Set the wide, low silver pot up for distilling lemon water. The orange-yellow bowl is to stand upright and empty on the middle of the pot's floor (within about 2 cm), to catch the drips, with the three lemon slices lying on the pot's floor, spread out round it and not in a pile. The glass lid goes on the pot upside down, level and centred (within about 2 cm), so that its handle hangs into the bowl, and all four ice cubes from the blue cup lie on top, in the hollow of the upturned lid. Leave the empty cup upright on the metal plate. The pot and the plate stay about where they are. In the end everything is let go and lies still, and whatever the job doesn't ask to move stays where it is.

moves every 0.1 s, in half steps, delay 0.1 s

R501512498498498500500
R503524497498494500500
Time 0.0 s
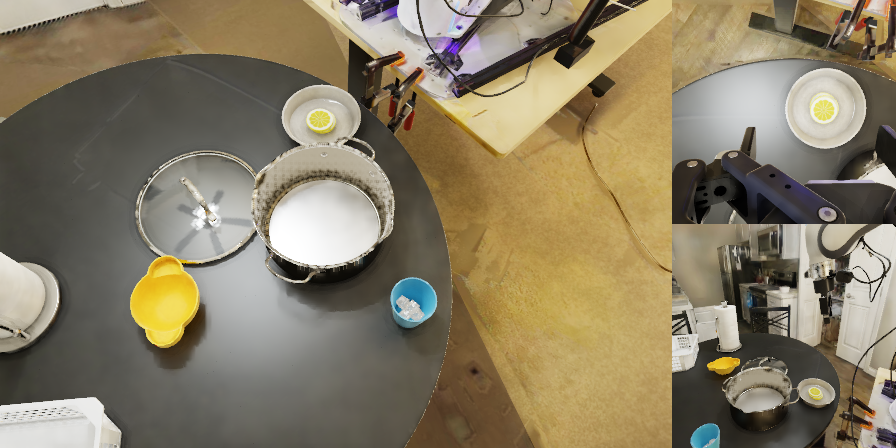C564 R484647432509597524584505446089e567547490

R506560490494486499500
R510590483490476500500
R515630478484466500500
R519656477481460498500
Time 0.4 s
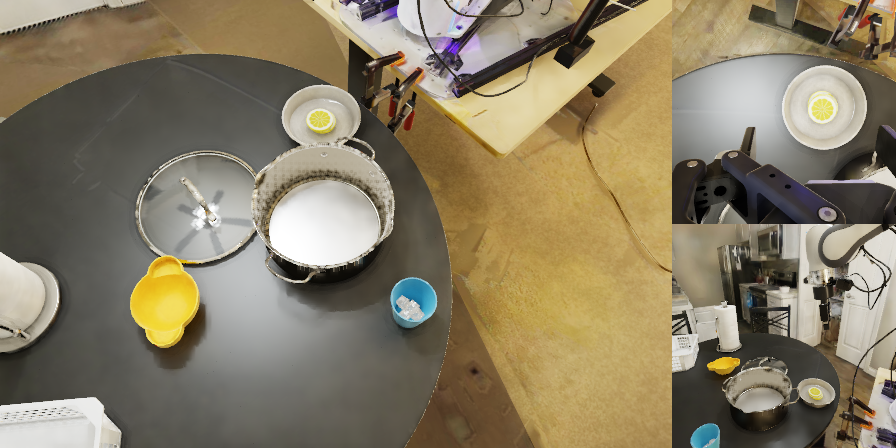C564 R485657430506598521588504453089e565547489

R523670476479458499495
R525676475479456497495
R525676474479456499494
R524674472479456499500
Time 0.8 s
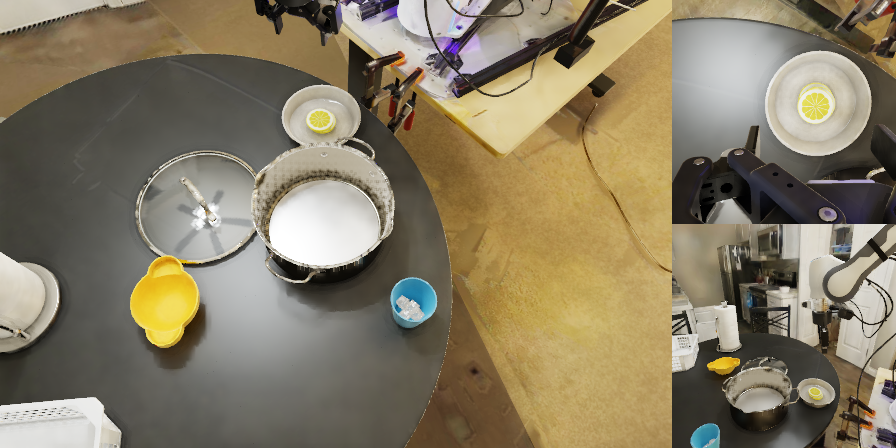C564 R489683427502599512596501473083e557546482

R522662472481460498500
R520650473483464498500
R513626476488470501500
R506608480490474502500
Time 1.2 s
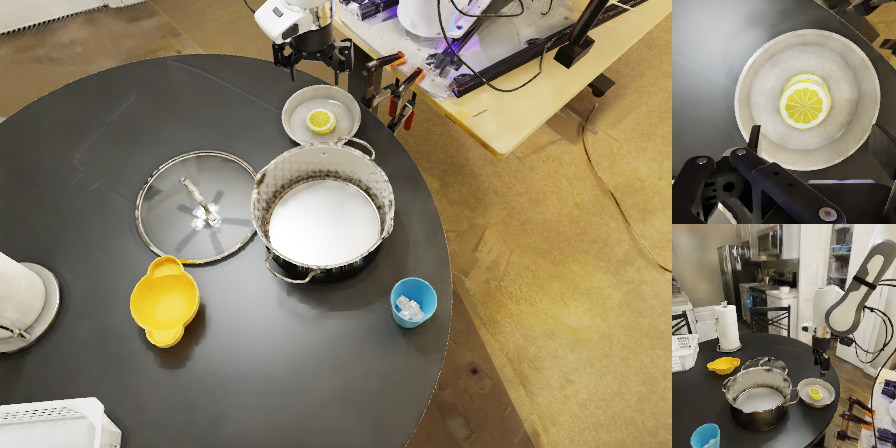C564 R493705423502600503600499492081e544548468

R499578486495480503500
R497556488497484503500
R491530488497490503500
R489512488497494503500
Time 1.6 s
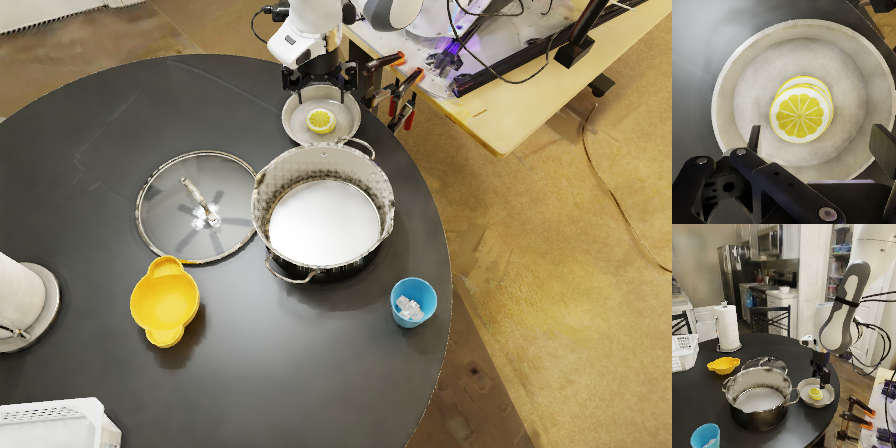C564 R495715422501600501600499500081e536552456

R486502493
R485498495
R485498495
R486498495
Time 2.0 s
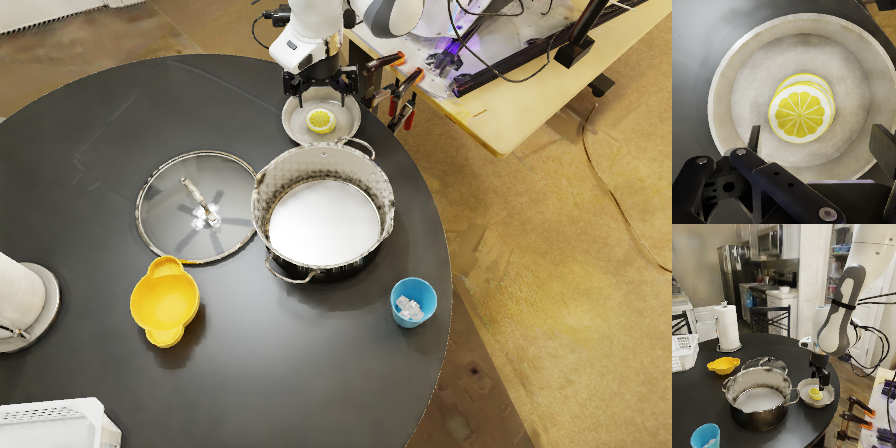C564 R495716421500600501600500501081e535552454

R489498496
R493500498
hold
hold
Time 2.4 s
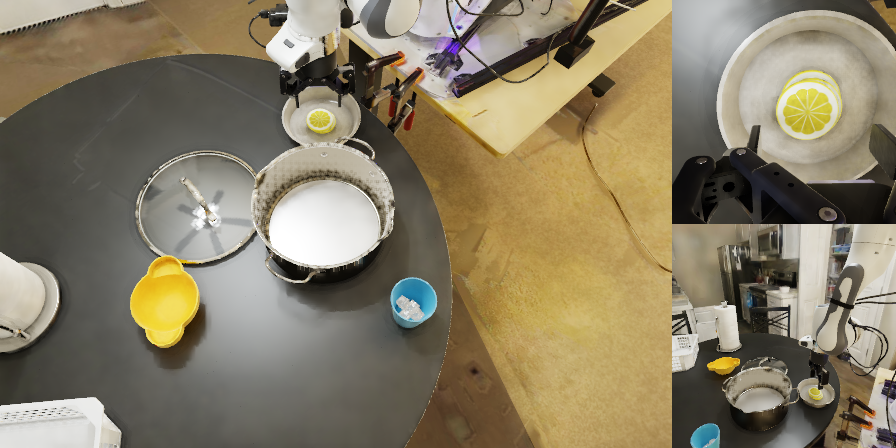C564 R493715421500600500600500501081e535552454

hold
hold
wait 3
R500514500
R500528500
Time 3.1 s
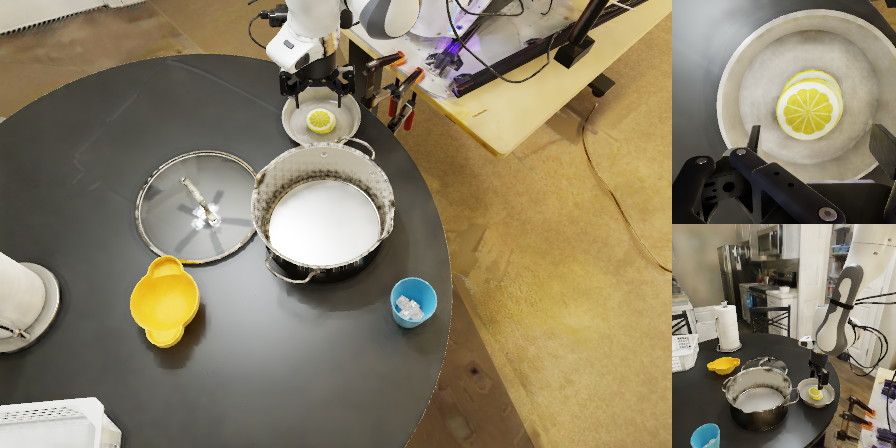C564 R493716421500600500600500501081e534553453

R500540502
R500544502
R499542502
R498536500
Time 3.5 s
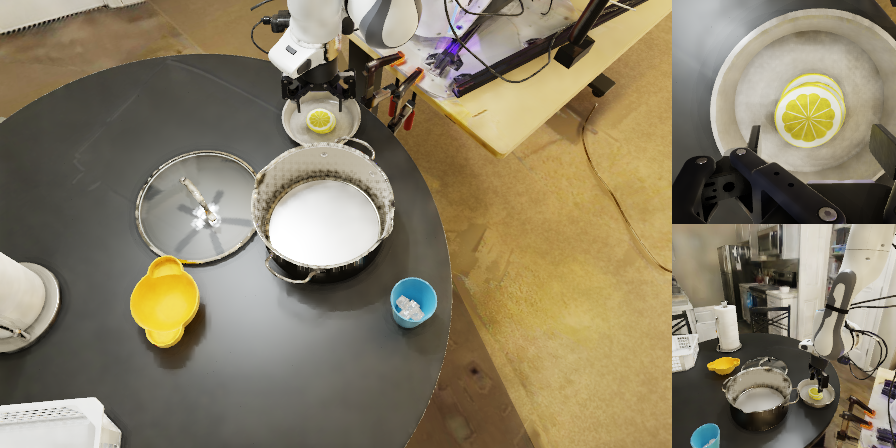C564 R494721421500600500600500501081e530556450

R498530499
R497524497
R497522497
R498522499
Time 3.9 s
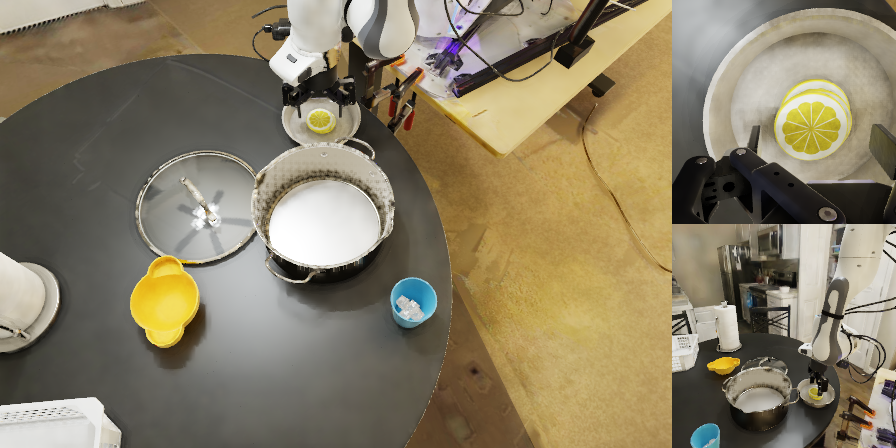C564 R494725421500600500600500501081e526559447

R498518499
R498514500
R498508500
hold
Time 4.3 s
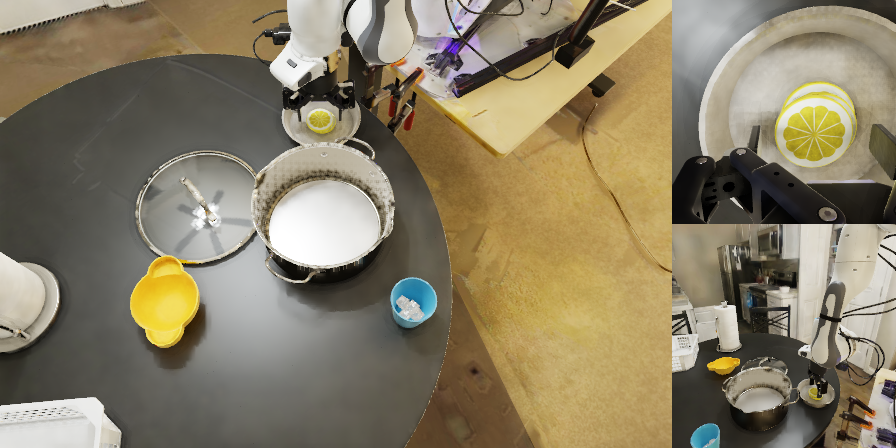C564 R494727421500600500600500501081e523560446

hold
hold
hold
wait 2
R500498500500500500460
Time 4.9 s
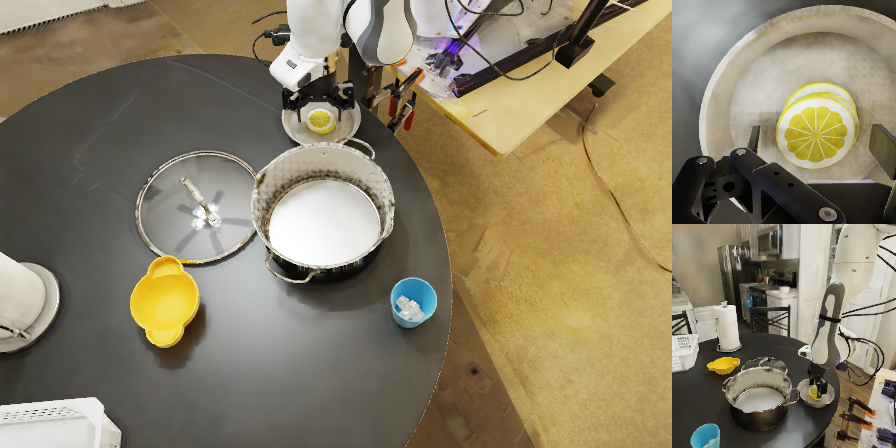C564 R494727421500600500600500501081e523561445

R500498500500500500460
R500498500500500500460
R500498500500500500460
R500498500500500500460
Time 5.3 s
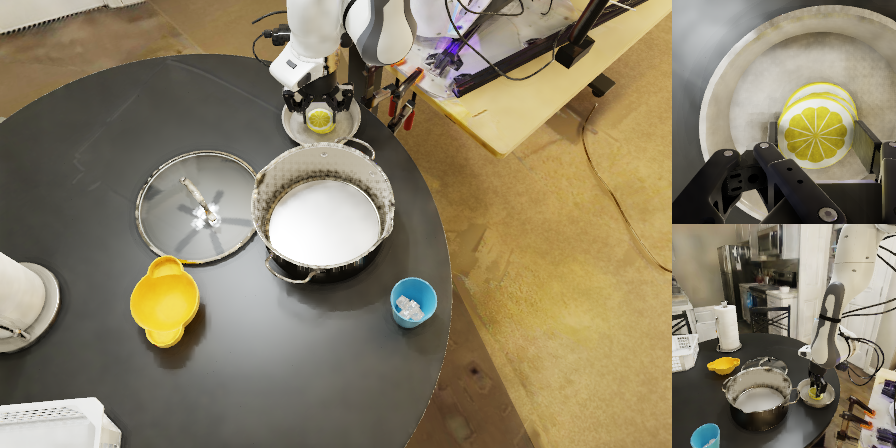C564 R493727421500600500600500501057e523561445

R500498500500500500460
R500498500500500500460
R500498500500500500460
hold
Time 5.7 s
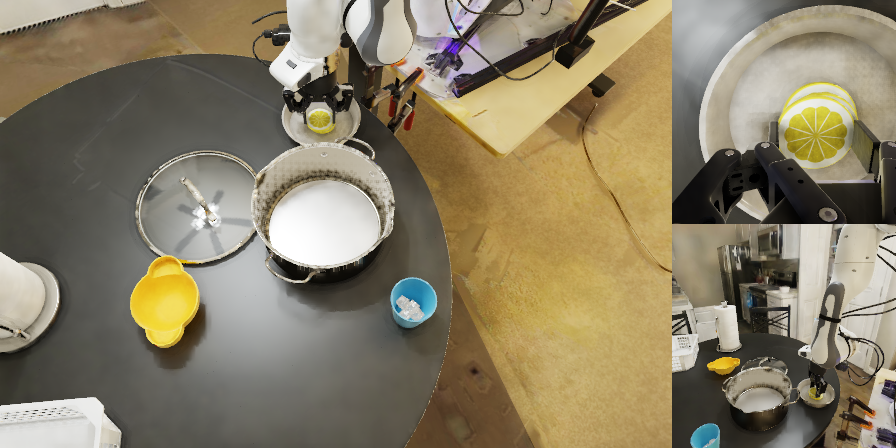C564 R493727421500600500600500501057e524560446

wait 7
R502486500
R502472500
R502434491500494498490
R508400484501490498490
R515362461499478496490
R523334443497472497490
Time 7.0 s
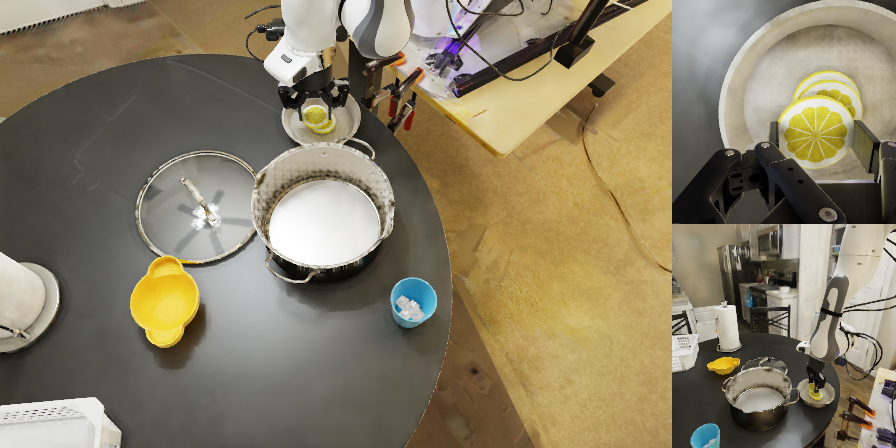C564 R491718418500600500600500507057e532555452

R531334416495466497490
R530346400497464497490
R525388375498462499490
R520428353500462498490
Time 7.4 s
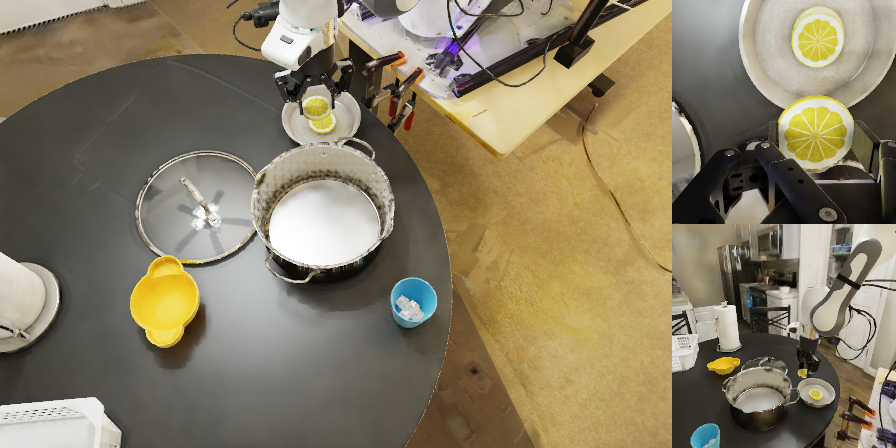C564 R494694402501600495597500525057e544548465

R517474340501460498490
R513506330503460497490
R508530336505464497490
R503544343505466497490
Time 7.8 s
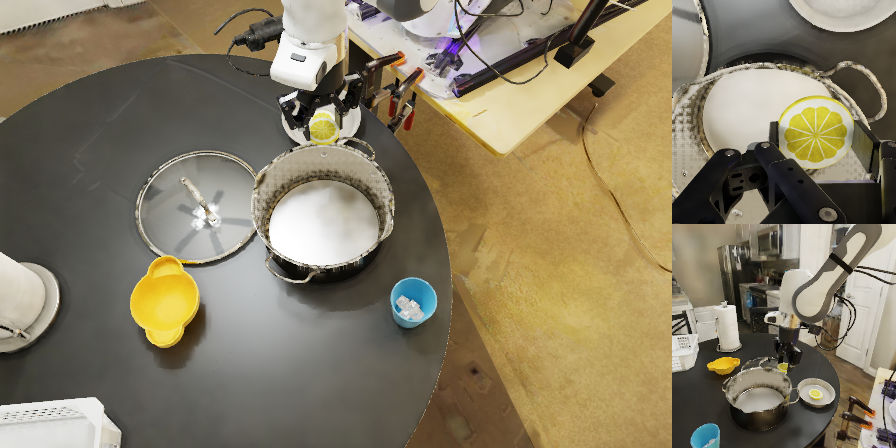C564 R497687378501600492590502544057e545549461

R501550366505472497490
R500550387505478497490
R499544420505484497490
R499538445505488497490
